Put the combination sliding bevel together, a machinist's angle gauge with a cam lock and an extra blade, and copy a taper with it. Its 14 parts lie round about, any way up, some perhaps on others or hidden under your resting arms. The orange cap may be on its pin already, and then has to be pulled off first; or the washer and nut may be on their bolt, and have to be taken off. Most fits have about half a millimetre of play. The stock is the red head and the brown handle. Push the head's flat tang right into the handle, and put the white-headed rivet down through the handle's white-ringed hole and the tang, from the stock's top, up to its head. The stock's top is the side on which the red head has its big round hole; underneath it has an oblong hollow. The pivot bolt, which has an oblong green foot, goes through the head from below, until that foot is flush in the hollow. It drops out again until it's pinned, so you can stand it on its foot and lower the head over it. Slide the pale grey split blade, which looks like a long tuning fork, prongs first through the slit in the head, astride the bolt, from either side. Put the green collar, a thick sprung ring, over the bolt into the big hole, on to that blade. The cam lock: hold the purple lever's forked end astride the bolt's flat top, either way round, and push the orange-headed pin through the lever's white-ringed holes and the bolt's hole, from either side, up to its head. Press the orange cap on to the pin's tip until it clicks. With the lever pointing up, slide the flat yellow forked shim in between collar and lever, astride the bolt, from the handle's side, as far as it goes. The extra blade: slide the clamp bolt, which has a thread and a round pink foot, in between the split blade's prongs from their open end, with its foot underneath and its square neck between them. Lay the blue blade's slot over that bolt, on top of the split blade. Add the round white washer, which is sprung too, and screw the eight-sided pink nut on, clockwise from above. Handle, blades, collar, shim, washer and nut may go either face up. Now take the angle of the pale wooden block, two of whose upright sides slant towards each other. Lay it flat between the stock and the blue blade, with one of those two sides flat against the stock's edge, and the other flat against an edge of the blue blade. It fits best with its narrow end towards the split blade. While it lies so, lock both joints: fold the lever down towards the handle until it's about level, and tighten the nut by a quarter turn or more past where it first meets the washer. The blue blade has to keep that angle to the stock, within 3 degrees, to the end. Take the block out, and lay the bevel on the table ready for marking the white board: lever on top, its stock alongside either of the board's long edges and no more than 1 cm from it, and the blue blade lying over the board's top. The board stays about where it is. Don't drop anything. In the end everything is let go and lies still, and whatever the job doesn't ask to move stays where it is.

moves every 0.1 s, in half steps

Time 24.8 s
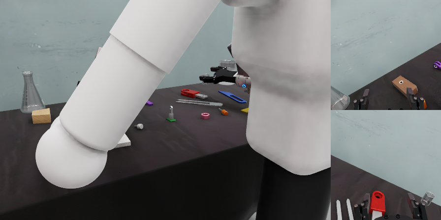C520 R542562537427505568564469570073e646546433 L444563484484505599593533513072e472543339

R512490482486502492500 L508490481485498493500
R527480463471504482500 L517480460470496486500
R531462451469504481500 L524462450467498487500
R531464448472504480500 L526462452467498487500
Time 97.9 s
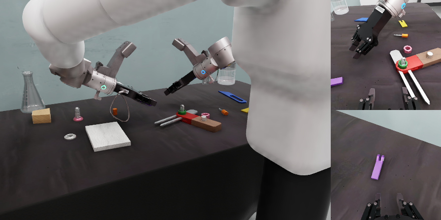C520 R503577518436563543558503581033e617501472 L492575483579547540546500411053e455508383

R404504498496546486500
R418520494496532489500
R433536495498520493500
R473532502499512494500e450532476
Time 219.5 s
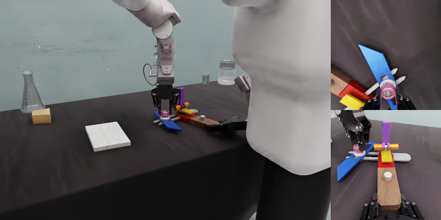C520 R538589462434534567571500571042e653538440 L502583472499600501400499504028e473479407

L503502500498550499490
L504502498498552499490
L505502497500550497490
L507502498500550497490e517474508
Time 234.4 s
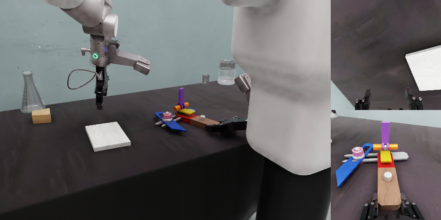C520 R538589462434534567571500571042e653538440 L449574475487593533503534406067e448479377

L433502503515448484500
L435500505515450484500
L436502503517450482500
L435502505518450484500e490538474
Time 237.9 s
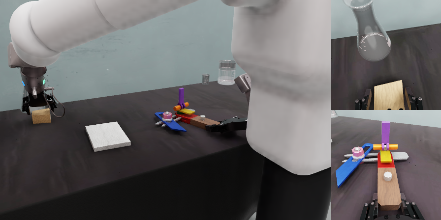C520 R538589462434534567571500571042e653538440 L396585483477576560593500537067e452510376

L500504500
hold
hold
hold
L500502500500500500460
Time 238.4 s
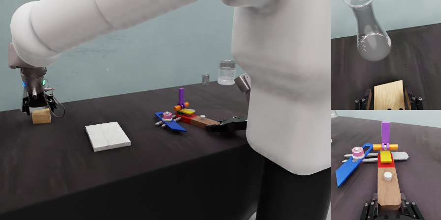C520 R538589462434534567571500571042e653538440 L396586483477576560593500537061e452510376

L500502500500500500460
L500500500500500500460
L500500500500500500460
L500500500500500500460
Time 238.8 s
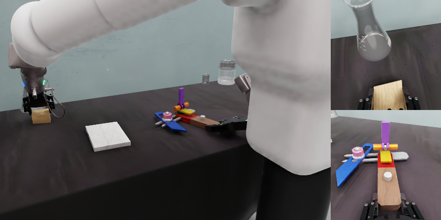C520 R538589462434534567571500571042e653538440 L396586483477576560593500537055e452510376

L500500500500500500460
L500470500
L500440500
L498448503
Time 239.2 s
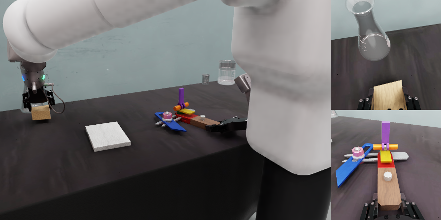C520 R538589462434534567571500571042e653538440 L396581483477577559593500536055e451508374

L497472508
L499494502
L499496502
L499496502
L499496502
L499496502
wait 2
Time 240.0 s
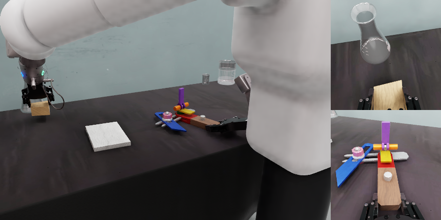C520 R538589462434534567571500571042e653538440 L396579483477577560593500536055e450507373

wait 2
L528488497500512500490
L555476492500522500490
L566470491500526500490
L541482494500516500490
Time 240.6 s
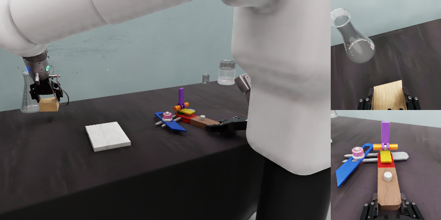C520 R538589462434534567571500571042e653538440 L406574482485577563597499524055e447505367

L543484494502514501490
L559482490502520501490
L571482488500524500490
L544492489497514500490
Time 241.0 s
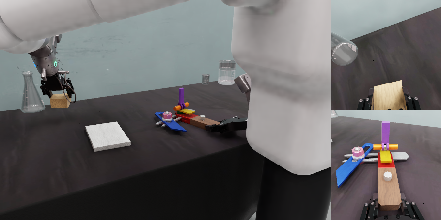C520 R538589462434534567571500571042e653538440 L417571481493576564599499511055e445503361

L545492492500512500490
L559488490502518501490
L573486489500522500490
L546494491500514500490
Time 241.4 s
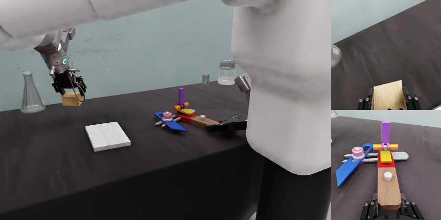C520 R538589462434534567571500571042e653538440 L428568479501576565600499500055e444502357

L545494492500512500490
L560492489499516502490
L576492489500520500490
L547494492500512500490
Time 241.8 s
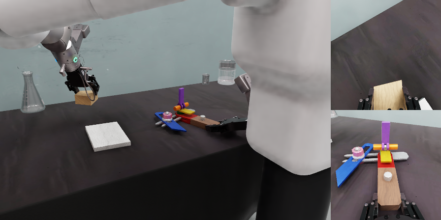C520 R538589462434534567571500571042e653538440 L440567477508576564599499489055e444501354

L543496491500512500490
L560496489500516500490
L576494489500518500490e502508488
L546494493500512500490e502510491
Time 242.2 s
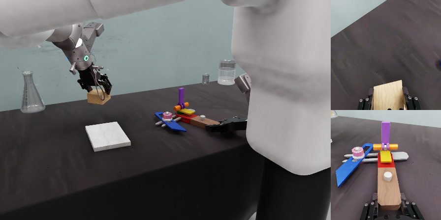C520 R538589462434534567571500571042e653538440 L451565476514576563598499479055e443501352

L547498492500512500490
L560500489500514500490
L577500487500518500490
L547502489500512500490
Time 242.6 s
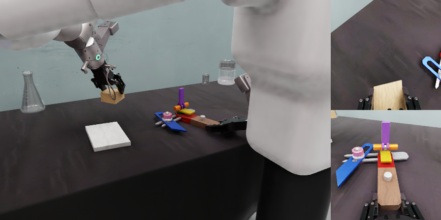C520 R538589462434534567571500571042e653538440 L461565474519576562596500471055e444502352

L547502489500512500490
L560504486500516500490
L578504485500520500490
L549504490500512500490
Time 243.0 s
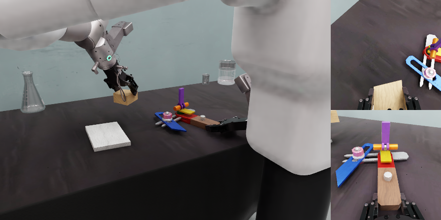C520 R538589462434534567571500571042e653538440 L473565472526576560592500460055e444502352

L550504491498512499490
L563504489498516499490
L581504488500520500490
L552502493500512500490
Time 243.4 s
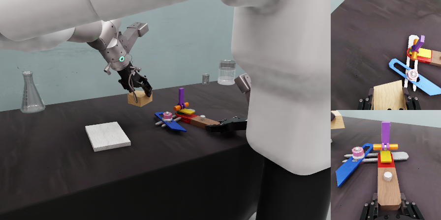C520 R538589462434534567571500571042e653538440 L485565470532576557587499451055e444503353

L550504491500512500490
L562506490500518500490
L580508487500522500490
L550504491500512500490
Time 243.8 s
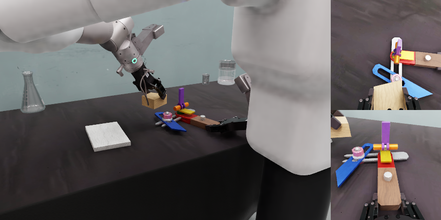C520 R538589462434534567571500571042e653538440 L497566468538576553581499442055e444504356

L550504491501514498490
L562508490500520500490
L577512487500522500490
L549506493500514500490e506516515
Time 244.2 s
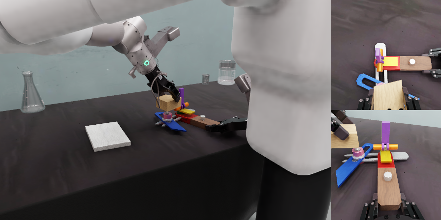C520 R538589462434534567571500571042e653538440 L508568466544576548574500433055e445505360

L547510492500516500490
L556514491501520498490
L560516489500520497490
L546514491498516499490
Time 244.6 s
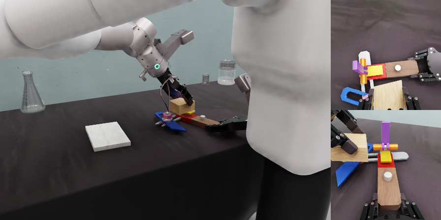C520 R538589462434534567571500571042e653538440 L518570464550576542565499424055e447507364

L527508496500510500490
L518512499500506500490
L514518498500506500490
L515518497
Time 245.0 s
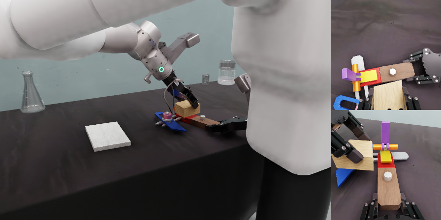C520 R538589462434534567571500571042e653538440 L522572464552576540561500421055e448508366

L512518497500504500490
L512516497
L511516496500504500490
L511516496500506500490
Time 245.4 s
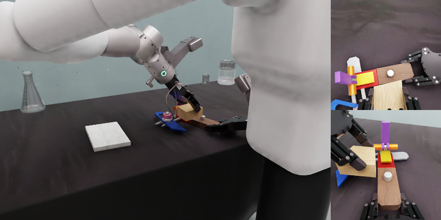C520 R538589462434534567571500571042e653538440 L524575464553576539559500419055e448509367

L511516496
L507510498
L504504498
hold
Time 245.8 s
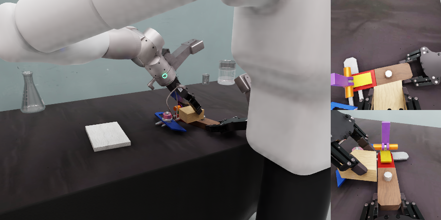C520 R538589462434534567571500571042e653538440 L525576463553576538558500418055e449509368

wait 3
L502516497
L502530494
L502536494
L500534497
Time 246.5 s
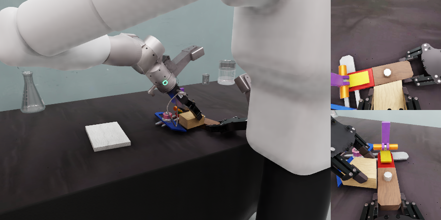C520 R538589462434534567571500571042e653538440 L525581463553576538558500418055e449511368

L500528500
L500524500
L500514500
L498508506
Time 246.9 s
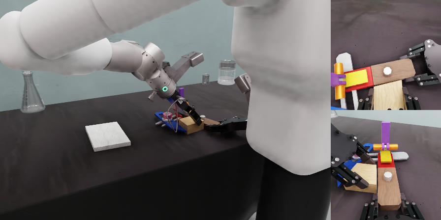C520 R538589462434534567571500571042e653538440 L525585463553576538558500418055e450512368

L497504510
L494502511
L490502513
L487502513
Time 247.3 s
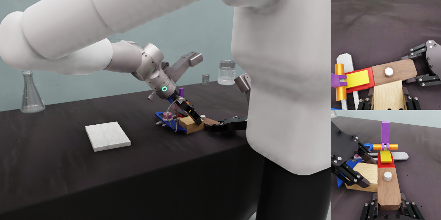C520 R538589463434534567571499570042e653538440 L525585464555575537557499418055e451513369

L484502513
L486502512
L488502508
L491502505
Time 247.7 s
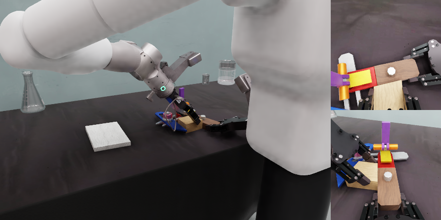C520 R538589463434534567571499570042e653538440 L524585465555575537557499418055e451513370

L491502505
L491502505
L491502505
L491502505
L491502505
L491502505500500503514
L491502505500500503514
L492502504499498502511
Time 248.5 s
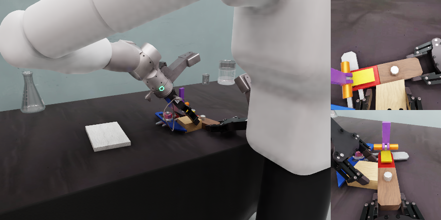C520 R538589463434534567571499571042e653538440 L523586466553576537558500418065e451512370

hold
hold
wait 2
L495480496
L491462493
